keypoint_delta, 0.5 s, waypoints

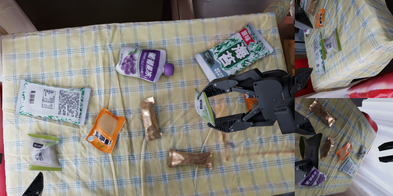R 114 834 143, -80 59 -9, -37 -37 85, 53. L -237 841 28, 30 68 66, -91 0 41, 79. Camera 923, 0 98 19, 100 0 0

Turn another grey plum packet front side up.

R497526493472462494510514505 L500500500496500502504500498
